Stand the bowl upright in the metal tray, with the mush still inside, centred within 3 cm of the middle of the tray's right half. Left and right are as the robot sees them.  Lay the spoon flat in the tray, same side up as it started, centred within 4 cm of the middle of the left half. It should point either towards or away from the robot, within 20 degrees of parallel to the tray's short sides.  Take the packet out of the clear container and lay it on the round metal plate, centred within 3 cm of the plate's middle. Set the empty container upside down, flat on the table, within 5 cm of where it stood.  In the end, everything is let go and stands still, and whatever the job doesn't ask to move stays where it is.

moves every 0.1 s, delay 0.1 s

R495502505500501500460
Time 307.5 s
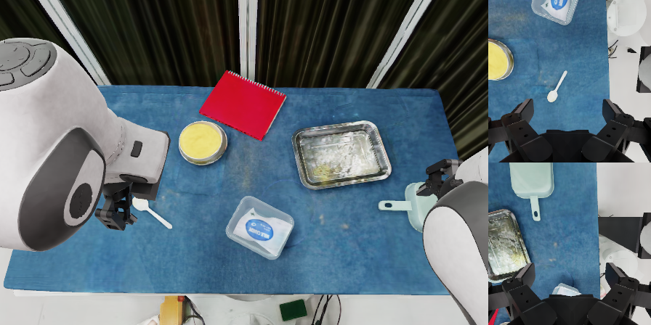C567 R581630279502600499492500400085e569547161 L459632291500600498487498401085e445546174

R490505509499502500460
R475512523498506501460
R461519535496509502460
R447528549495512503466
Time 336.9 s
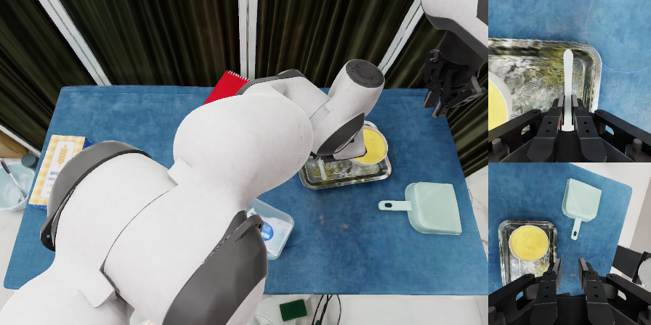C567 R598629334506596472520472406022e580548235 L556695338497600499402497481008e487572263

L506528509501504497492
L505517509501503497492
L505509509502503497492
L503503507501503498492
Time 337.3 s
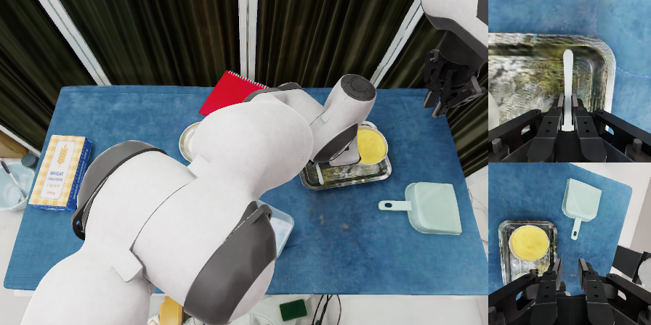C567 R598629334506596472520472406022e580548235 L556704339497600499402497482008e489578266

L503502506501503498492
L503502506501503498492
L503502506501503498492
L503502506501503498492
L503502506501503498492
L503502506501503498492
L502502505501502498492
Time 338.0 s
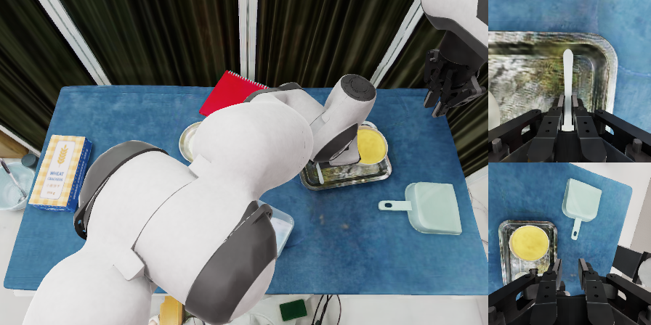C567 R598629334506596472520472406022e580548235 L557704339497600499402497483008e489578266

L501502503
L500502502
hold
hold
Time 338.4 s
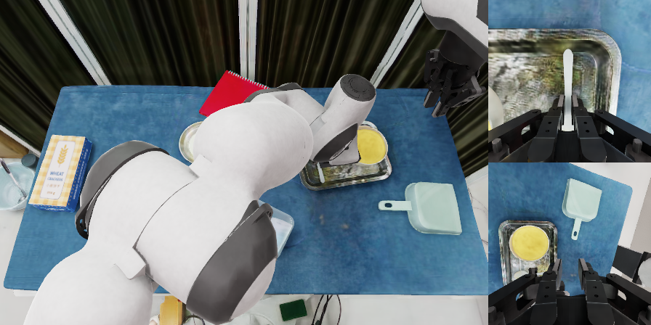C567 R598629334506596472520472406022e580548235 L557704340499600500401499484008e489579266

hold
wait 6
L499501500499500500514
L499501500499500500512
L499501500499500500512
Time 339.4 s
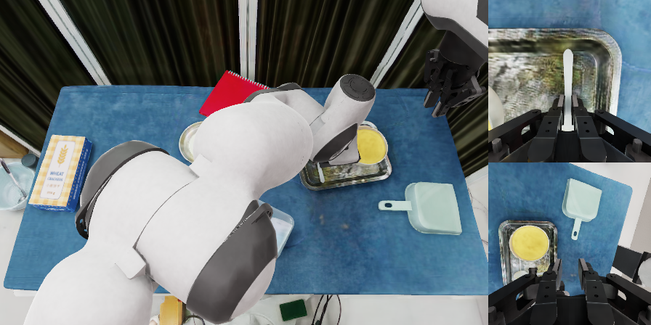C567 R598629334506596472520472406022e580548235 L557704340499600500401499485012e489579267

hold
L499497500
L499497499
L499497499
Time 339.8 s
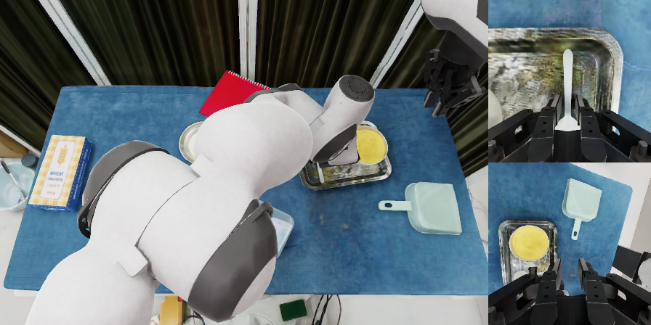C567 R598629334506596472520472406022e580548235 L557705340499600500401499485020e489579267

L499497499
L499497499
L500498498
L500498497
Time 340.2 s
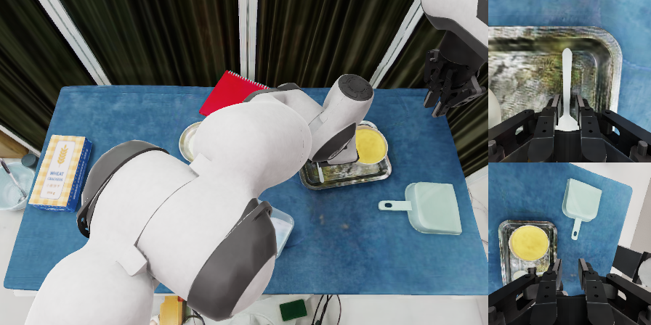C567 R598629334506596472520472406022e580548235 L557705341499600500401499485020e489579267

L501491497
L501484497
L498465495499498500500
L495447493499496500500
L480434479498486503500
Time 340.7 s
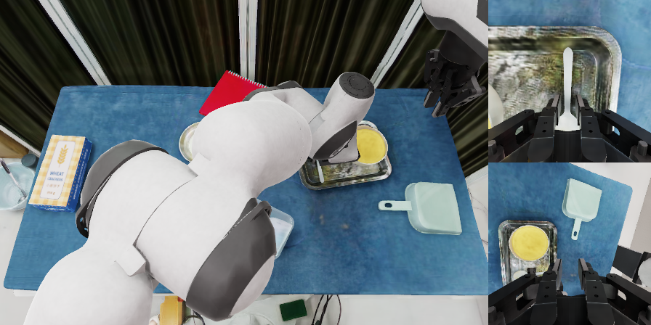C567 R598629334506596472520472406022e580548235 L557702341499600500401499484020e488578266

L466428466497475505500
L449438449495464507500
L437450438494458508500
L428463433494454509500
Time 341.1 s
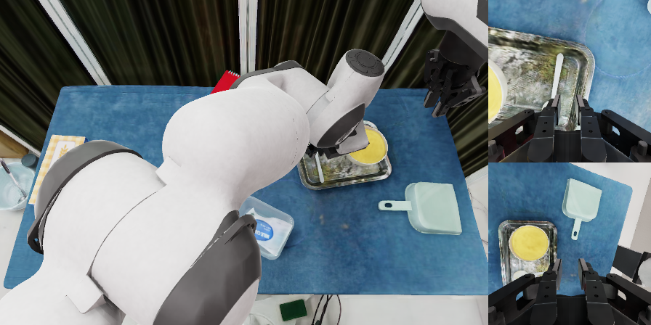C567 R598629334506596472520472406022e580548235 L549684334494600494409492459020e482566259

L425472431494452509500
L428480432495454509500
L433485434495456509500
L449498445497466506500
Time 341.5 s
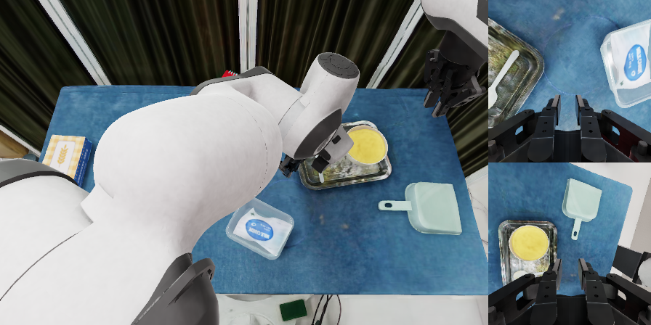C567 R598629334506596472520472406022e580548235 L532680320489598485433482428020e476555250

L463509456498476504500
L478513469499485501500
L489514480501490500500
L494507488502493499500
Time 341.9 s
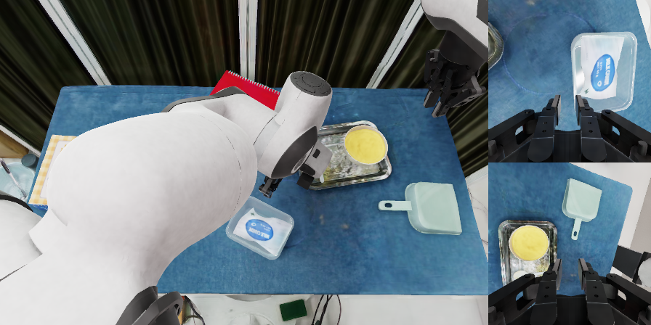C567 R598629334506596472520472406022e580548235 L520683309487597479450475417020e472550244

L497501492502494499500
L499498495502495499500
L499497495502495499500
L499497495502495499500
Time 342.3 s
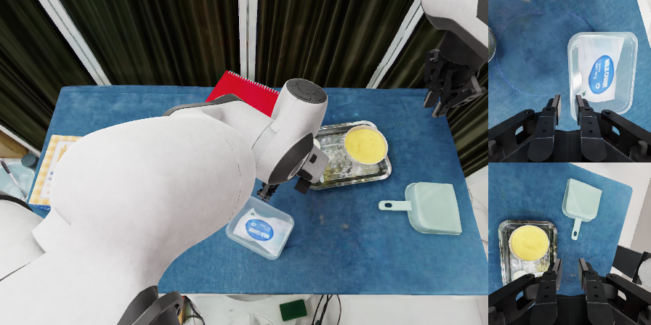C567 R598629334506596472520472406022e580548235 L520684308487597479451476416020e472550244

L499497495502495499500
L499497495501496499500
L498496495
L499495496
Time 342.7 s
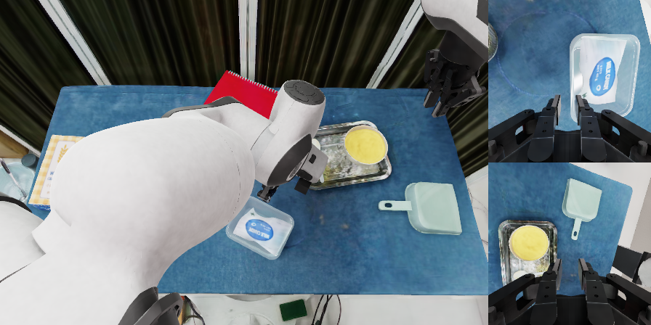C567 R598629334506596472520472406022e580548235 L520685308489597479454477414020e472550244

L499496497
L500497498
hold
hold
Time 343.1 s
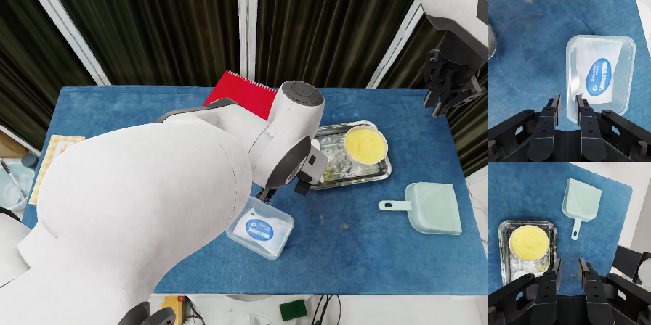C567 R598629334506596472520472406022e580548235 L520683306489597480454477414020e471549242

L500502501
L500502501
L501502502
L501502502
L501502502
L501502502
L501502502
L500509500
L499517499
L497528497
L496536494
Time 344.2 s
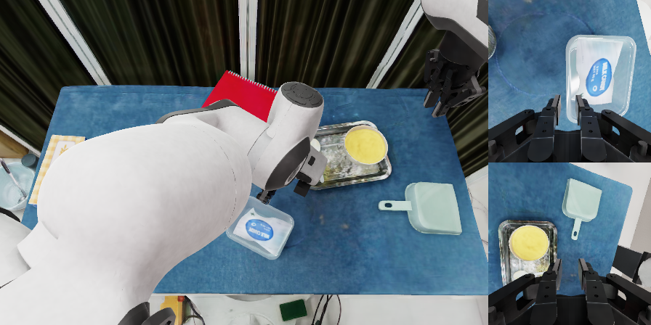C567 R598629334506596472520472406022e580548235 L519685306490597480454478414020e472550243

L496534495
L497528496
L498518498
L500509500
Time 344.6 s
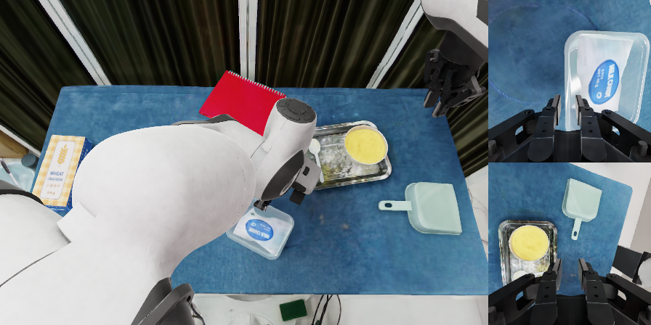C567 R598629334506596472520472406022e580548235 L518694304489597480455477414020e474552246

L500504501
L500502501
hold
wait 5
L500501501500500500480
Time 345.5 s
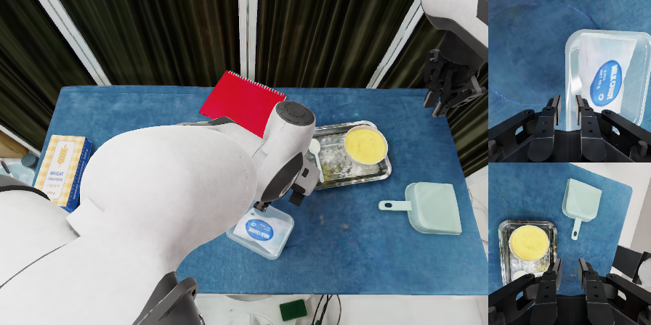C567 R598629334506596472520472406022e580548235 L518695304489597480455477414020e474552247

L500501501500500500480
L500500501500500500481
hold
hold
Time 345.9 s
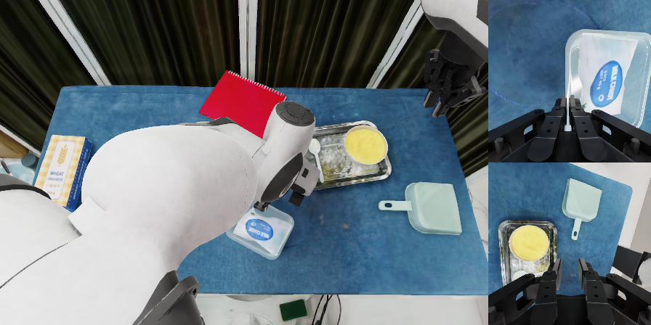C567 R598629334506596472520472406022e580548235 L518695305490597480455477414003e474552247

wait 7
L500493501
L500485500
L501472500
L500460498
L499457496
L498459494
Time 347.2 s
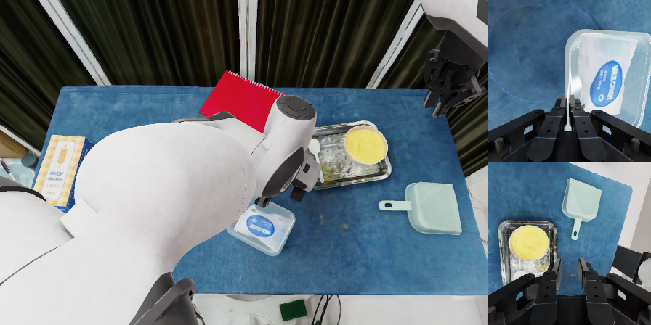C567 R598629334506596472520472406022e580548235 L519691306490597480455478414003e473552246

L497469492
L496479491
L496487491
L496490490
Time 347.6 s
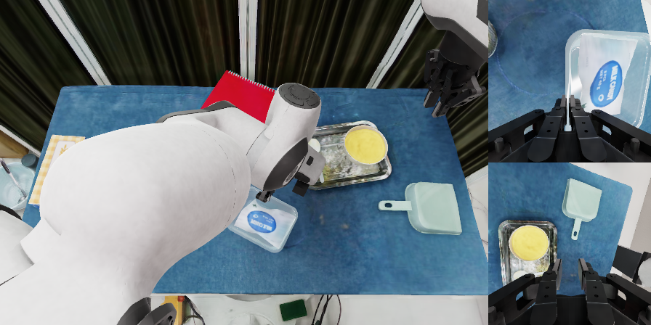C567 R598629334506596472520472406022e580548235 L519684307490598480455478414003e471549242

L497492491
L498493493
L498494495
L499497497
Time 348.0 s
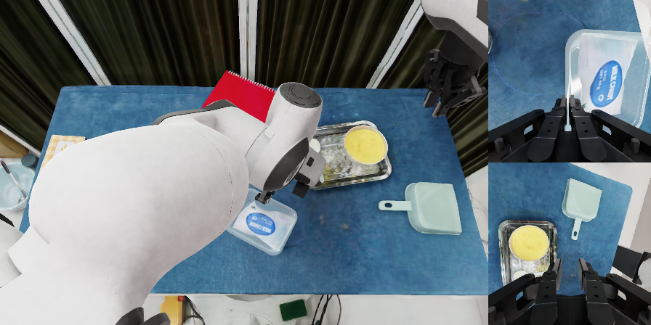C567 R598629334506596472520472406022e580548235 L518683305489597480454477414003e471548241

hold
hold
L501502501
L501502501
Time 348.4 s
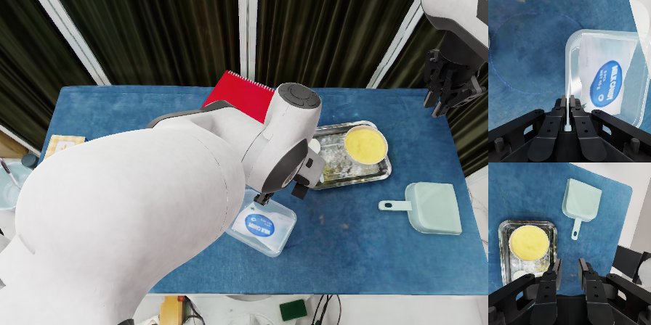C567 R598629334506596472520472406022e580548235 L518682304489597480454477414003e470548240

L501502502
L501502501
L502502501
L502502501
L502502501
L501502502
L496500506501497500497
L490499511502493500497
L474495524505484500497
L460492536508476499497
L446487547511469499497
L437483551512464498497
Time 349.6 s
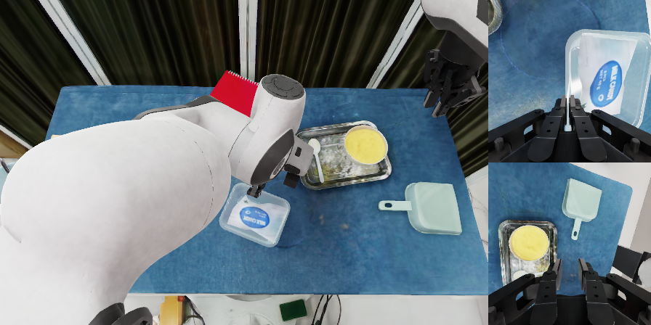C567 R598629334506596472520472406022e580548235 L509681313493598483471482406003e467547241

L433479550514461499497
L434477548516460500497
L438475544520459503497
L441473541523458507497
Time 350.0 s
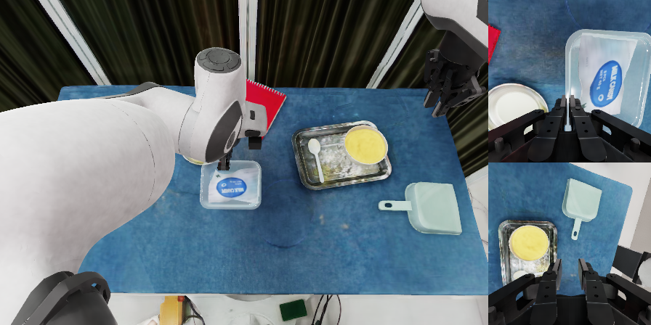C567 R598629334506596472520472406022e580548235 L488677330497600496512496401003e461546241

L447472535525459512497
L453471530527461514497
L463472522527465516497
L478478513521475512497
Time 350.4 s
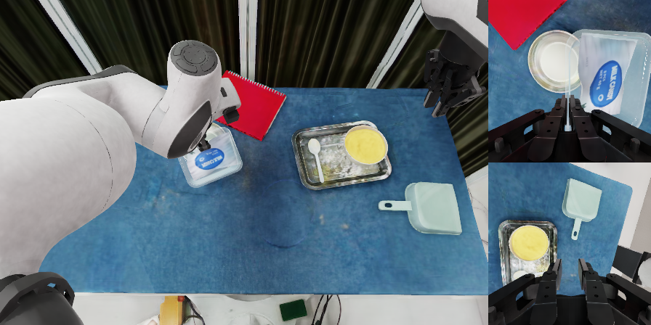C567 R598629334506596472520472406022e580548235 L473671341482597514546521414003e458544238

L481477512521476513497
L480479512523475516497
L475478514526472521497
L480482516528474524497
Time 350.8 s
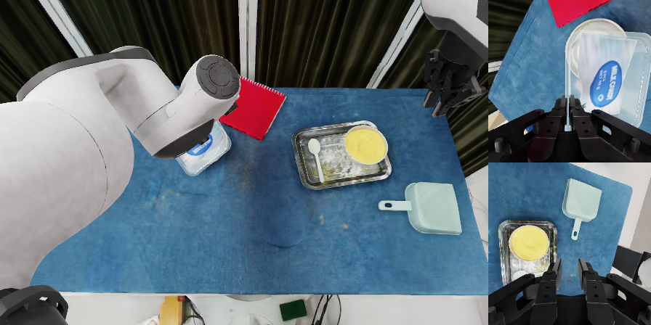C567 R598629334506596472520472406022e580548235 L465665344459587528563549440003e459544237

L486487520529477527497
L498503521528484530497
L507518522526490533497
L516529521523496534497
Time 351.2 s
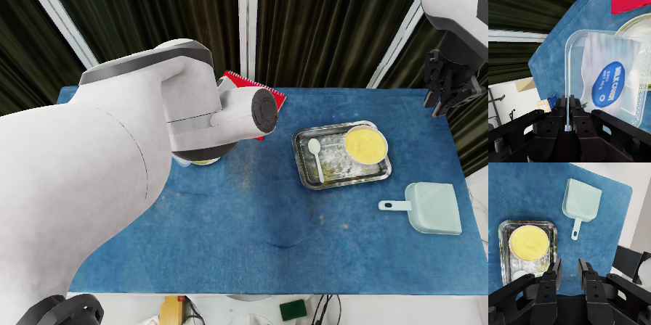C567 R598629334506596472520472406022e580548235 L461663345432563536555577469002e467548240

L522533520522499535497
L524526518519501531497
L523516516517502527497
L522505514515502522497
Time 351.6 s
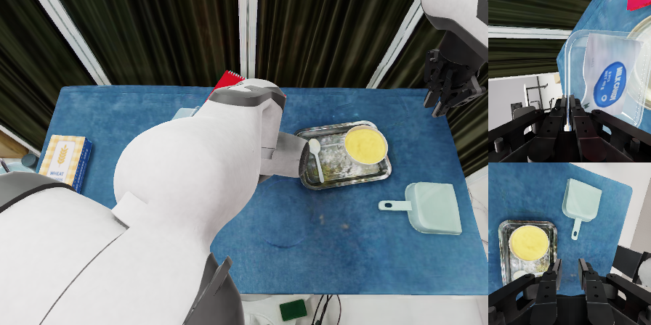C567 R598629334506596472520472406022e580548235 L466672345417537542532593482002e482557249

L519496512514502519497
L519492510513503517497
L519492508513503517497
L519494506513503517497
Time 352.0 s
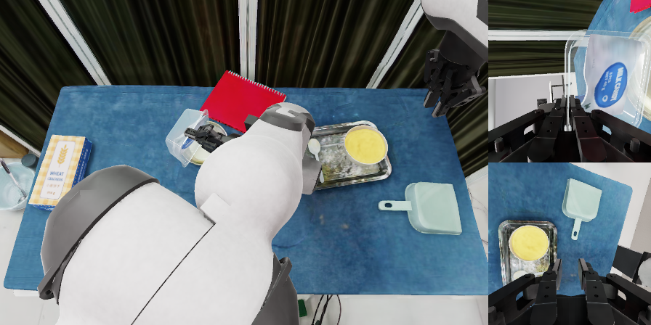C567 R598629334506596472520472406022e580548235 L471674345412516544514599491002e494568253

L520497505513504518497
L516497508513504518497
L513497510513504518497
L504492516512504517497
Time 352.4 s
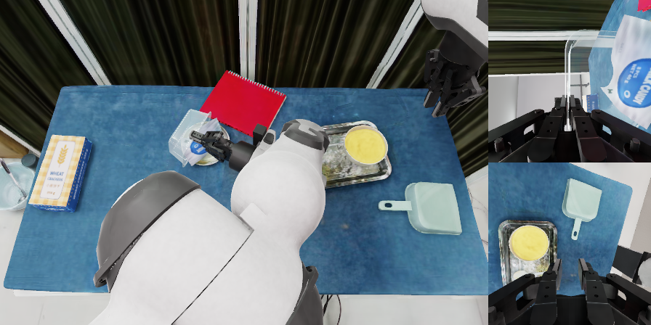C567 R598629334506596472520472406022e580548235 L473674343410500545499600498002e500575254

L496489520512504516497
L490479523510504513497
L487470524509504510497
L492458521508504507497
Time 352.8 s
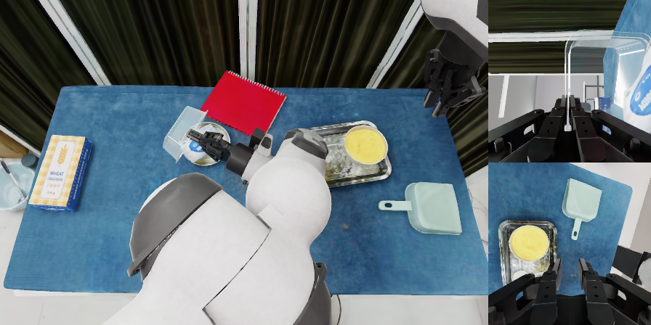C567 R598629334506596472520472406022e580548235 L469673345411488544488599503002e503580255

L497449517507504505497
L502452512505504504497
L505456508504504503497
L505466504502504503497
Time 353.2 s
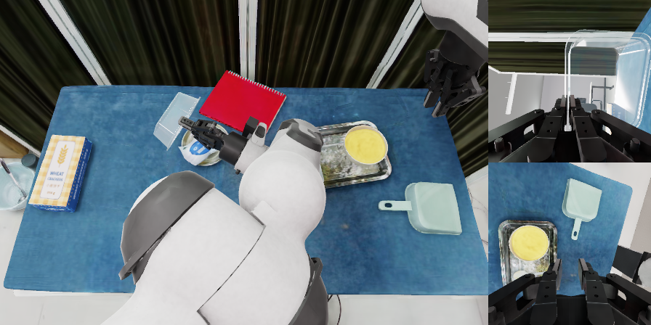C567 R598629334506596472520472406022e581548235 L467664349411484544486599508002e501579255

L505475502501504503497
L505480502501504504497
L505483503501504504497
L505484503501504504497
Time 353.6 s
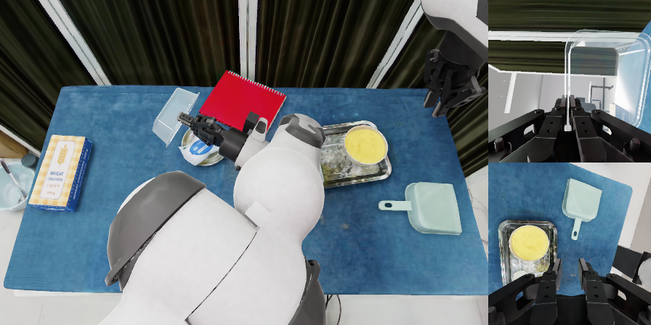C567 R598629334506596472520472406022e581548235 L467662349411485543487599508002e500576254

L505484504501504504497
L504485503501503503497
L503489501500502502497
L501494500
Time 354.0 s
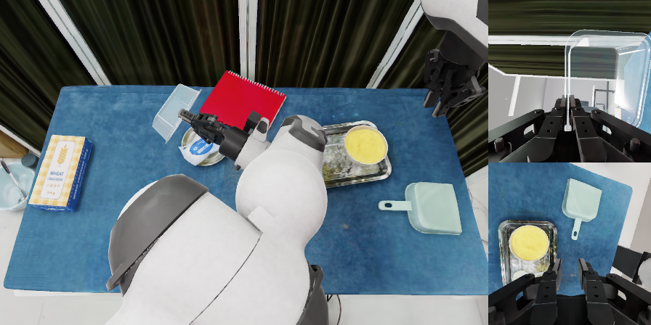C567 R598629334506596472520472406022e581548235 L468659350413482546484598509002e501575253

L500498500
hold
L499501501
L499502501
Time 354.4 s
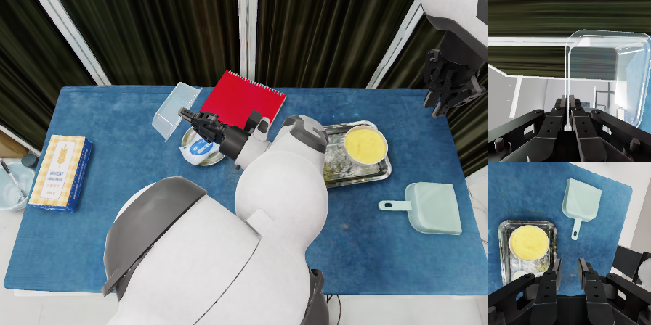C567 R598629334506596472520472406022e581548235 L468658350413481546484598509002e500574252

L499502501
L500502501
L500502501
L500502501
L500502501
L500502501
R500500500500500500540 L506498499499504498497
R500500500500500500540 L512494496499508496497
R500500500500500500540 L528483488496519491497
R500500500500500500540 L543472478493528485497
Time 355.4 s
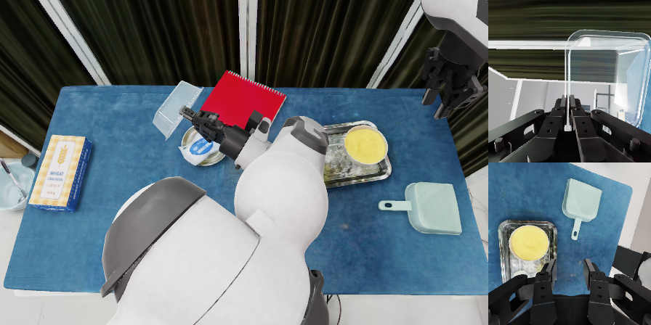C567 R598629334506596472520472406046e581548235 L471657351417482552484598509002e498570249

R500500500500500500539 L557461467491536480497
R500500500500500500528 L564453457489541475497
R498499499500502504516 L565449452487543473497
R496497498500504509505 L562449450487544473497
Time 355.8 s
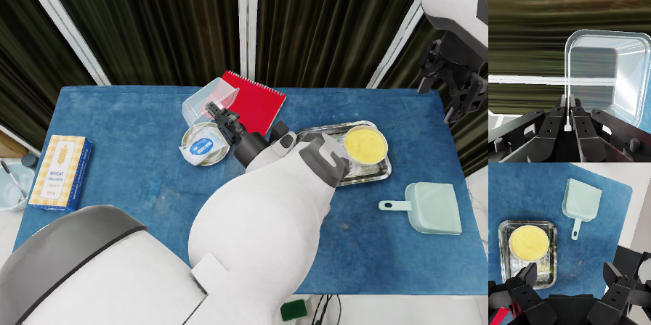C567 R598629334506596472520472406085e581548235 L492646346442500581502600501002e483553236

R489492494499508521500 L559449451487544474497
R484487491498513532500 L558451452487543475497
R480480488497517542500 L557453455487542477497
R479476488497519548500 L555454459488540478497
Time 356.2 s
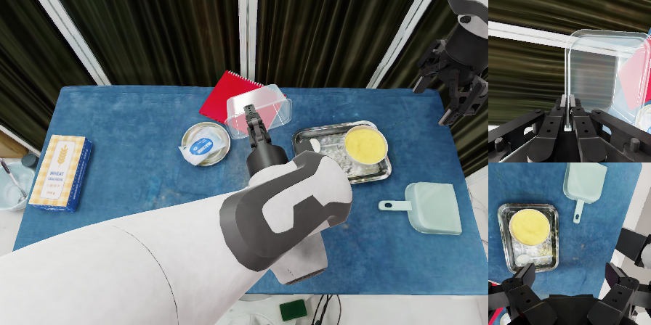C567 R593627332479594472517476405085e584548234 L513632334489522597523596481002e455540219

R475475488497520552500 L545459466490533481497
R471476488497520553500 L537465473491527483497
R461481487496519553500 L526477481494519487497
R452485485496519553500 L520486488495513489497
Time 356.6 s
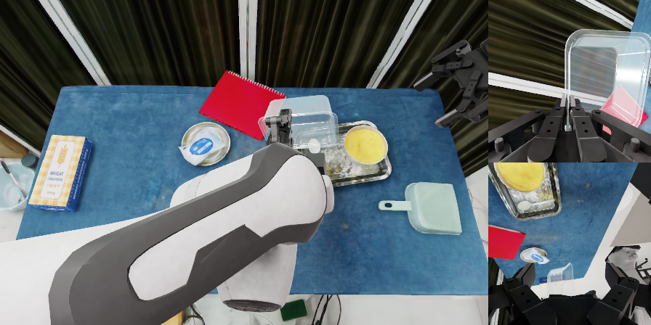C567 R585619329429568481508480402085e590549233 L526620325525530592527589464002e437539211

R440496484497515541500 L513492495496506492497
R433505484498510529500 L509495499497503494497
R435508485499506516500 L507496501498501495497
R440507487500504507500 L506496502498500495497
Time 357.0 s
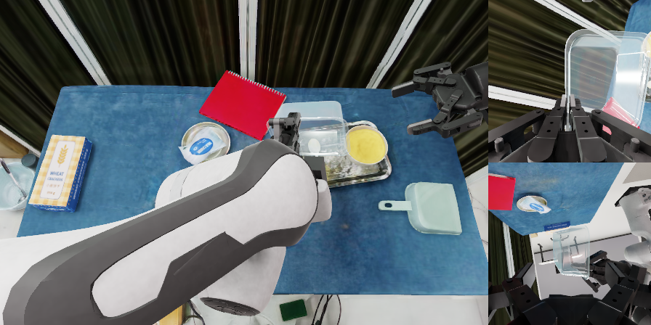C567 R570622326408537488504479402085e592549232 L528619323531531590527588461002e434539210

R455501489500503502500 L506496502498500495497
R468496491 L505496502498500495497
R483493493501503500500 L505496502499500496497
R491492495501504501500 L503498502
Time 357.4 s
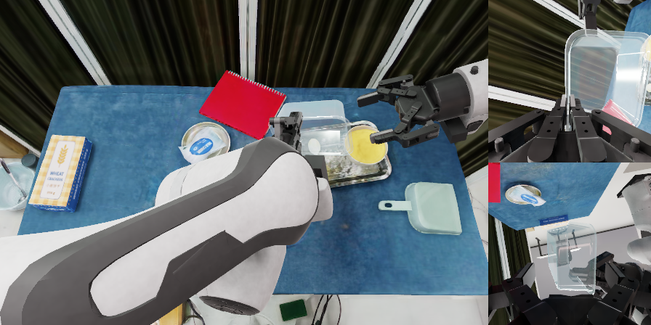C567 R559625325407535488505478403085e589547231 L529619323532531590530587460002e434539210

R495492496501504501500 L502500501
R496493497501503501500
R496493497501503501500
R496492497501503501500
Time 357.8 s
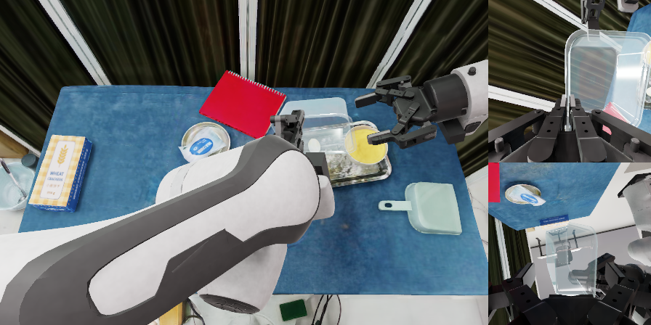C567 R558624324407535488504478403085e588547230 L529618323532530590531586460002e434540210

R497493497
R498495497
R500497497
hold
